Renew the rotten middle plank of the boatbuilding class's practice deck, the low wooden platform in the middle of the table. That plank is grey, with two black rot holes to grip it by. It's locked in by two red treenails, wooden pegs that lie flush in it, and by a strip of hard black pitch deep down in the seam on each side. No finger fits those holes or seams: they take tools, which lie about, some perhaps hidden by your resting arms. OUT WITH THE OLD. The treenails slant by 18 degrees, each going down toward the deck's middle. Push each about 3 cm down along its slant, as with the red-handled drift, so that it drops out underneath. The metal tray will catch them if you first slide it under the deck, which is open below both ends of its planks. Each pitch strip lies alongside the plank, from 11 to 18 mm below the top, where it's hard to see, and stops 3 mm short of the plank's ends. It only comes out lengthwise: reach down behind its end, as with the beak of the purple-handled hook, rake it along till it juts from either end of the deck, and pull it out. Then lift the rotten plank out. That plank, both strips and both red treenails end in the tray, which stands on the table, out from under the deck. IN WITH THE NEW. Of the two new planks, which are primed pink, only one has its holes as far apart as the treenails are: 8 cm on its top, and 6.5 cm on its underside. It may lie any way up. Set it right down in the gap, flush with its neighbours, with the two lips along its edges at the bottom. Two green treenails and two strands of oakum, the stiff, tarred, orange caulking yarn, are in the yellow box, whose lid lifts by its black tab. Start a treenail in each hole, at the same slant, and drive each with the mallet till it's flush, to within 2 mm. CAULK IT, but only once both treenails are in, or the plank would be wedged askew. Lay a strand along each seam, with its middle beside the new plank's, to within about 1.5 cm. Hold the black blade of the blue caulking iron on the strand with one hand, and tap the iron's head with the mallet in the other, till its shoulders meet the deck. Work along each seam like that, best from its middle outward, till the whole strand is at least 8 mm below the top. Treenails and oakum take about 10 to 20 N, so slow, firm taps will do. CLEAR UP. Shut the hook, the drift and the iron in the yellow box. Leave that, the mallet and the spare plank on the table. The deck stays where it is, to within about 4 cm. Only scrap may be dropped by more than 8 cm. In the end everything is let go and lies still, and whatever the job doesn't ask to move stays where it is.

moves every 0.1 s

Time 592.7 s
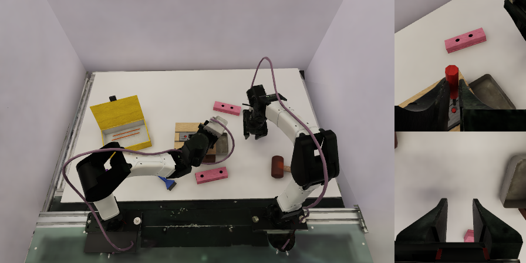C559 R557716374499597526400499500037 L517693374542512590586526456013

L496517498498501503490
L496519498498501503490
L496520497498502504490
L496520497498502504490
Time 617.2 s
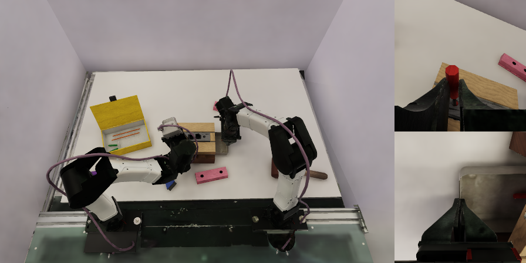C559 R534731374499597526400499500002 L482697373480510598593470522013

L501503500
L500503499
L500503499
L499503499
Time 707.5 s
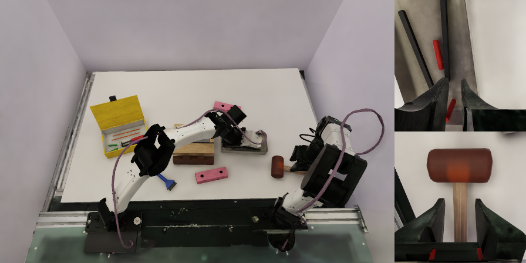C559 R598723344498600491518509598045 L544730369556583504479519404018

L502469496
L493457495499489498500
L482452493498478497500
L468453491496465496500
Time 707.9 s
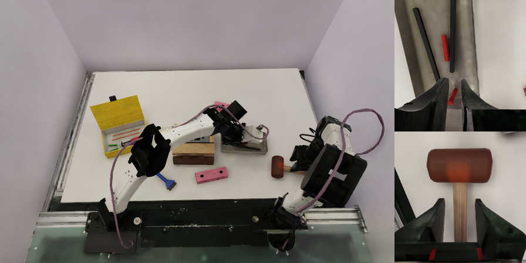C559 R598723344498600491518509598045 L541721369556583508488518402018

L462453491496457495500
L462458495496452493500
L464465499496450492500
L462475502496449492500
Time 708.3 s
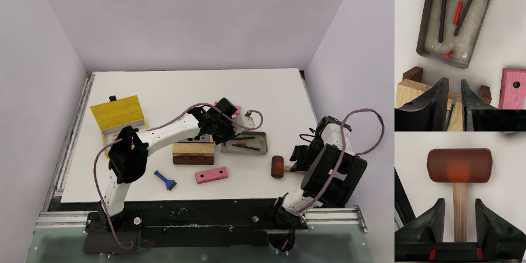C559 R598723344498600491518509598045 L529709367551581527529514405018

L460481505497448493500
L458486507498447492500
L458488509499446492500
L457493510499446492500
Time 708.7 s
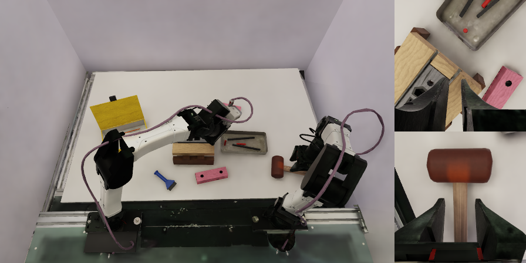C559 R598723344498600491518509598045 L518705367539581545568508427018

L457496512500447492500
L454502513500448494500
L450505514500449495500
L453507514501453496505
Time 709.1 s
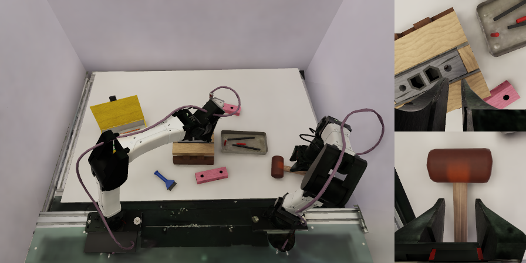C559 R598723344498600491518509598045 L509705370520580556593502463018

L456507511501458497505
L464511508502466498500
L469515505502473499500
L476513503502481500500
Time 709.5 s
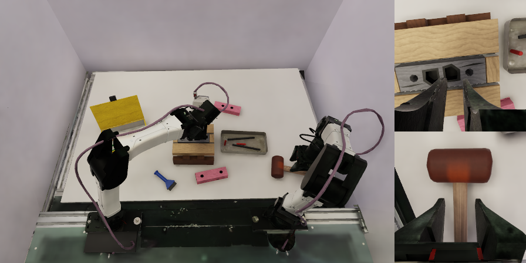C559 R598723344498600491518509598045 L501708372506580559600499491022

L481509502502487501500
L486503503503491501500
L487502503503493502500
L487502502503494502500
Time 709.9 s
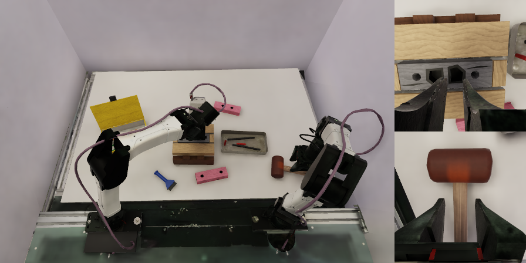C559 R598723344498600491518509598045 L500710372503580559600499497022

L489501502503496502500
L493499502502497501500
L498495503
L501495502
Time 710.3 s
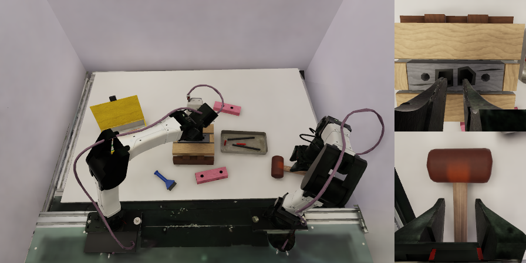C559 R598723344498600491518509598045 L497710372498580561600501501022

L502496501
L503497501
L503499501
L503499501
L503499501
L503499501
L502499501
L502499501
L502499501
L502499501
L502499500
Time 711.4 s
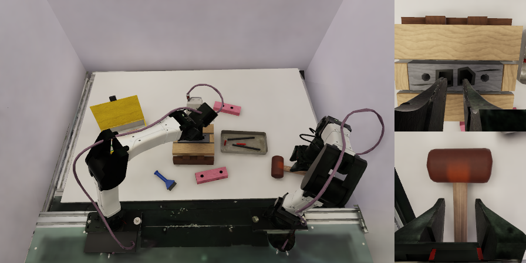C559 R598723344498600491518509598045 L497710372499579561600501501022

hold
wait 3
L502508498
L504515497500502500500
L503518497
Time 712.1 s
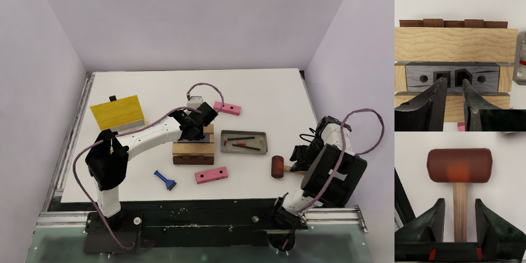C559 R598723344498600491518509598045 L498709373500578563600499501022

L501521495
L498523493498501503500
L498522492497501503500
L497520492497501503500
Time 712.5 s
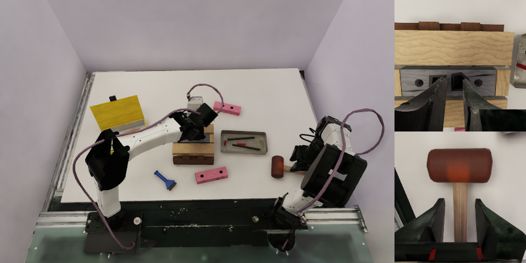C559 R598723344498600491518509598045 L499710374502577564600497501022

L496520492497501504500
L495520491496501504500
L496519491496501504500
L495519491496501504500
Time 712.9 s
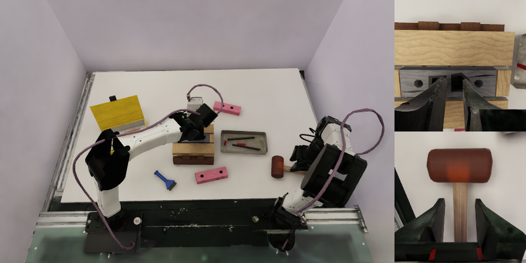C559 R598723344498600491518509598045 L498711374501577563600497501022

L496518492497501504500
L497514495497501503477
L500507498499501501477
L501501499500501500486
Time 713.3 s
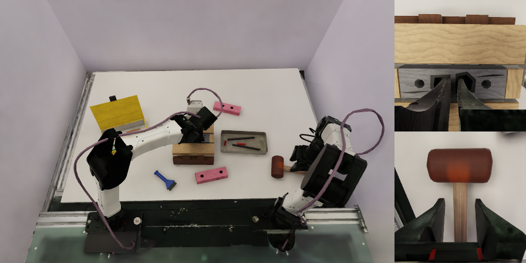C559 R598723344498600491518509598045 L497715373500579562600500501012

L500501499500500501489
L500501499500500501489
L500501499500500500489
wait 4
L500500498503500500490
L500499497507500500490
L500497497510500500490
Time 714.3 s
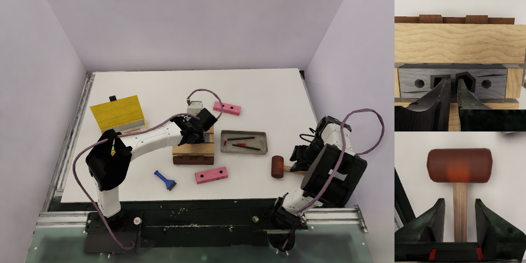C559 R598723344498600491518509598045 L497715372500576565600500501012

L500497497511500500490
L500497497511500500490
L500496497512500500490
L500495497514500500490
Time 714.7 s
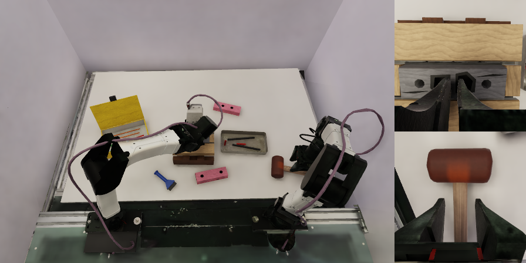C559 R598723344498600491518509598045 L497714372500567574600500501012

L500495497515500500490
L500494498514500500490
L500494499513500500490
L500494501509500500490
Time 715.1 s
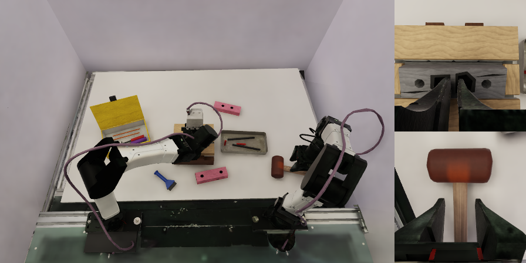C559 R598723344498600491518509598045 L497713371499556583600500501012

L500493502506500500490
L499492504
L497490506502499499490
L497486506
L497482506
L499477505
L499472504
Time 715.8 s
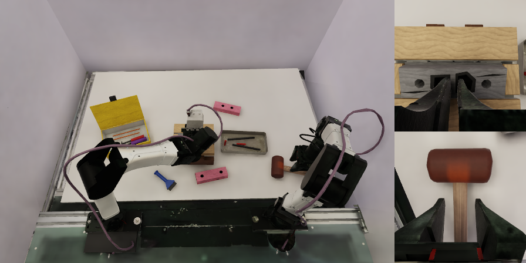C559 R598723344498600491518509598045 L497713371499554584600501501012

L499472504
L499472504
L499473505
L499474505
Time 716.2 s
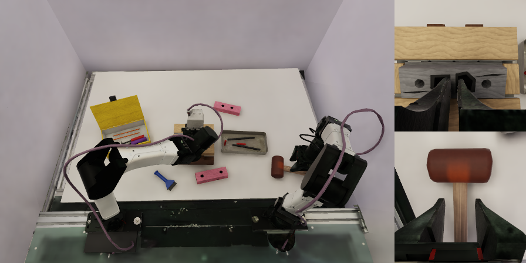C559 R598723344498600491518509598045 L497712371499555584600501501012

L499474505
L499474505
L499475505502500498490
L500481505503499498490
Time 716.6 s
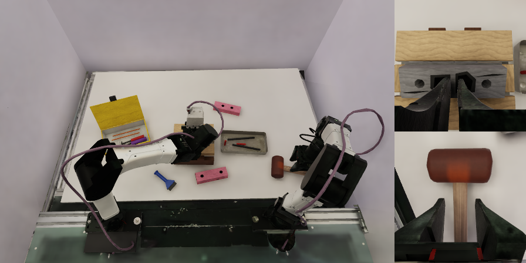C559 R598723344498600491518509598045 L497707371500554584600501500012

L500488504
L500497504
L499503503
L499503503
L499503503
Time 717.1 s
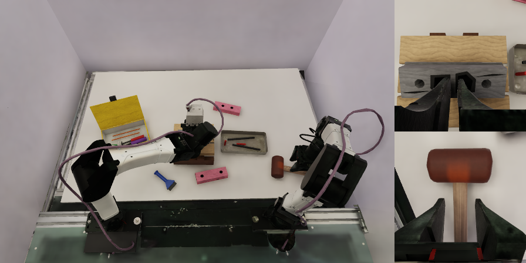C559 R598723344498600491518509598045 L498705371500553585600500500012

L499503503
L500503502
L501504502
L501504501
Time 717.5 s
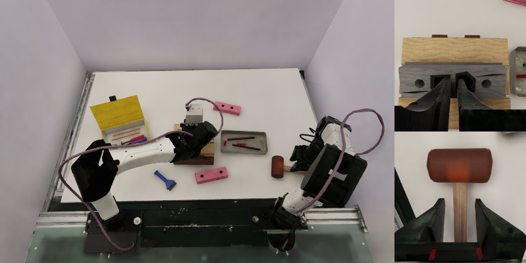C559 R598723344498600491518509598045 L497705372499553585600500501012

L501504501
L500504500
L500503499
L500502499
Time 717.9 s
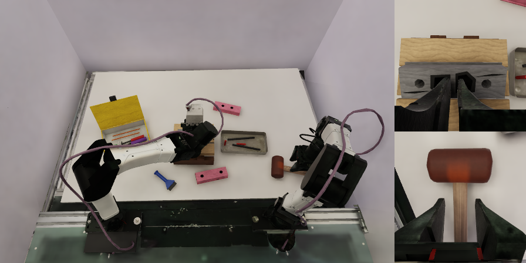C559 R598723344498600491518509598045 L498705372499552585600500501012

L499502499
L499502499
L499502499
L499502499
L499502499
L499502499
L499502499
L499502499
L506488498499501500490
L512474498500502500490
L539467501501504500490
L565462504504505498490
L583470501505506497490
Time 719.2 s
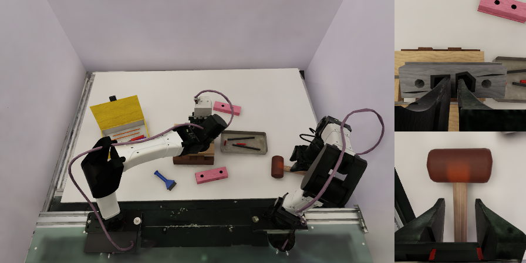C559 R598723344498600491518509598045 L509697375502550586600498499012

L587482493504506499490
L582489485504505499490
L580489482505504498490
L576494475505504497490
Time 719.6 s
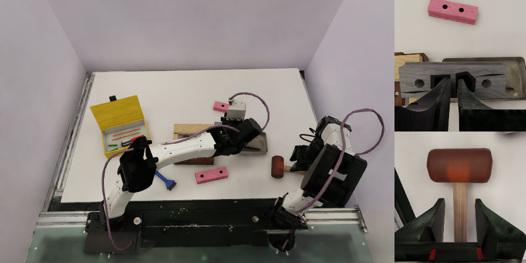C559 R598723344498600491518509598045 L537696373510546588600496491012

L575500470506504497490
L565517474504502499490
L555532481
L517541506499496504490
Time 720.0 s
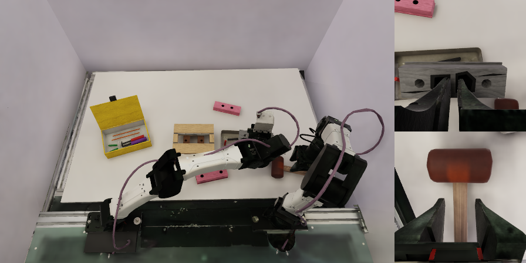C559 R598723344498600491518509598045 L560704367515543589599494486012

L483542527497492506490
L466535533496491506490
L467527534497491503490
L483518521499495498490
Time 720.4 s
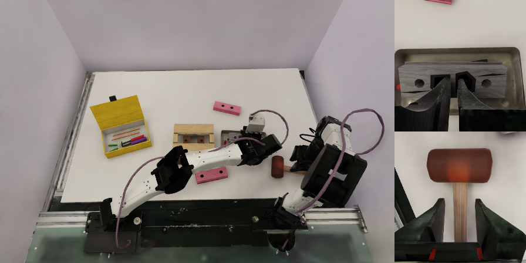C559 R598723344498600491518509598045 L550720376502548588600505496012

L499515505500499496490
L507510496500501495490
L512504493501502494490
L511501493501502495490
